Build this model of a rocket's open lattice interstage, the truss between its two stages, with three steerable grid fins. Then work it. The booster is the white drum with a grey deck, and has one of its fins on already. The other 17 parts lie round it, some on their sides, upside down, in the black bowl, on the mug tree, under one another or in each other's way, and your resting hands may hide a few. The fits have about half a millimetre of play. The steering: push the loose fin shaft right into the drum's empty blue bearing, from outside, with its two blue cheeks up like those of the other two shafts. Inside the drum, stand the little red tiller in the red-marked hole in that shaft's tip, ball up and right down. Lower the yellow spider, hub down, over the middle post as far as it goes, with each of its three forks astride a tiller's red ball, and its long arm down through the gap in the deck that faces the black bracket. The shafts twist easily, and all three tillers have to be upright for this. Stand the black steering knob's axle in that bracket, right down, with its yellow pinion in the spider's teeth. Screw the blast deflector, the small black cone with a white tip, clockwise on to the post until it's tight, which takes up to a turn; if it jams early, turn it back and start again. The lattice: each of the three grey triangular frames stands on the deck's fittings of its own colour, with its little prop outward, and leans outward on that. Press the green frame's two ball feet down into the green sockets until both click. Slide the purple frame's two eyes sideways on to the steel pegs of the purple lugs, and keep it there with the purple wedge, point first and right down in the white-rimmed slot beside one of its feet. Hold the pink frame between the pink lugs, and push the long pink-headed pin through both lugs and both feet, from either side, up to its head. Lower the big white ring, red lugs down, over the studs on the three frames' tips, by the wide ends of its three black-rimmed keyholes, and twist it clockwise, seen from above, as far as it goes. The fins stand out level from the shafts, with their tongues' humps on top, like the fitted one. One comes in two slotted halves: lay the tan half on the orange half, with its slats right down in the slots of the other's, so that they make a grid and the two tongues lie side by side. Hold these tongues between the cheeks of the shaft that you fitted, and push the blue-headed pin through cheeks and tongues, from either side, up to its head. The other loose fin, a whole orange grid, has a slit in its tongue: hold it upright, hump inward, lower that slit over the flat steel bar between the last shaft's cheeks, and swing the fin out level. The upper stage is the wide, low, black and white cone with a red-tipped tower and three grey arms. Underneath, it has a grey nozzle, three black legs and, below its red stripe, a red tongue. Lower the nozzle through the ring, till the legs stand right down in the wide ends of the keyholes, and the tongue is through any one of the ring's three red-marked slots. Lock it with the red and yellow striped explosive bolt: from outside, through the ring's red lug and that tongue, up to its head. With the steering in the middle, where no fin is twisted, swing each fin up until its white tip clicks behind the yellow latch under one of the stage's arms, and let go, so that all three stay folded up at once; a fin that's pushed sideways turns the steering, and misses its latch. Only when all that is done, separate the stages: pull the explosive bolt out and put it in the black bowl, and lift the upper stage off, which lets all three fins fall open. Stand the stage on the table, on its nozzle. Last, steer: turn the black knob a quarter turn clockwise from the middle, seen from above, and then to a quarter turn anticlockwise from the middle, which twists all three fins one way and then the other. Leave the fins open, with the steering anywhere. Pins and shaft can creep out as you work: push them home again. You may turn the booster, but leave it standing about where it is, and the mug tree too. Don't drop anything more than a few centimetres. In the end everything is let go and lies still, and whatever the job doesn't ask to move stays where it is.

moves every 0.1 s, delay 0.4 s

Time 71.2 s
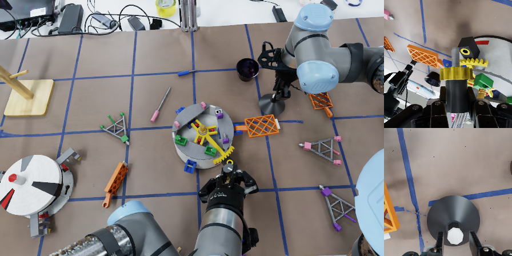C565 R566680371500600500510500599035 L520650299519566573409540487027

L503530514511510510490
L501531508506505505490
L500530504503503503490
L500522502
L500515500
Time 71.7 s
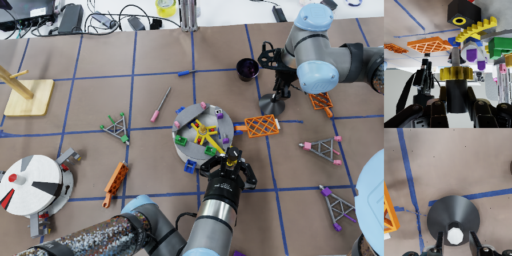C565 R566680371500600500510500599035 L524651310528546584404506529027

L500508500
L500504500
hold
hold
hold
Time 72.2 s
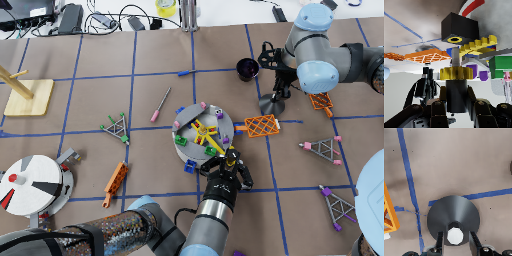C565 R566680371500600500510500599035 L524660312530543585406500534027

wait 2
L500502500
L500505500499500499490
L500506500
L500507500
L500507500
L500507500
L500506500
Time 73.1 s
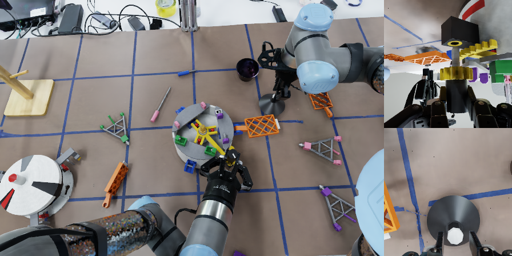C565 R566680371500600500510500599035 L524661312530543585406500534027

L500505500
L500503500
L500502500
hold
hold
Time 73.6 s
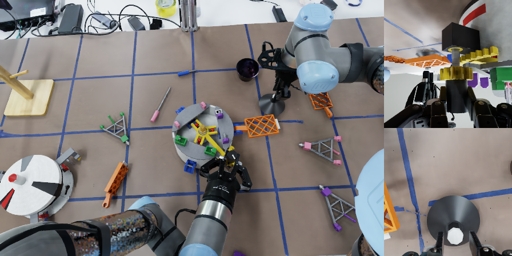C565 R566680371500600500510500599035 L524663312531543585406501534027

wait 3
L500503500
L500505500499500501490
L500507500
L500507500
L500507500
L500506500
L500505500
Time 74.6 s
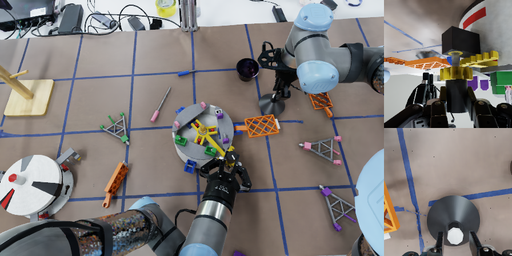C565 R566680371500600500510500599035 L524664312531544585406501534027

L500504500
L500503500
L500501500
L500500501
L500500501
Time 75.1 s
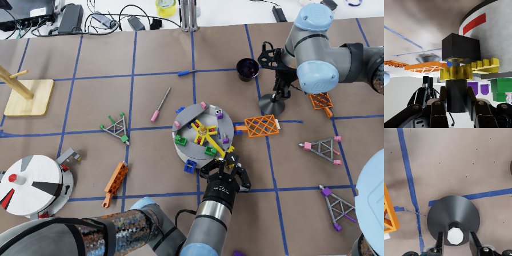C565 R566680371500600500510500599035 L524666312530544584406500534027

L500499501
L500502500
L500504500499500500490
L500506500
L500506500
L500506500
L500505500
L500504500
L500502500
